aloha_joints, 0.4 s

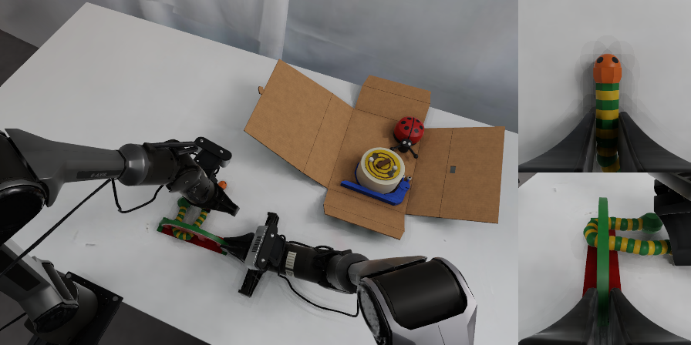R joints 23 131 -51 -60 -62 13, 219 103 20, -7 94 -35, 100 8 1, 8. L joints -17 101 -45 8 27 -22, 295 183 19, 24 -3 -97, -14 -99 -1, 15. Camera 26 -50 732, 45 20 -87, 41 -91 0
[-0.292, 1.758, -0.783, 0.141, 0.466, -0.393, 0.15, 0.402, 2.278, -0.897, -1.047, -1.074, 0.234, 0.08]

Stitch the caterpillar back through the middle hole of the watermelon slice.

[-0.185, 1.820, -0.877, -0.148, 0.492, 0.429, 0.00, 0.402, 2.278, -0.897, -1.047, -1.074, 0.234, 0.00]
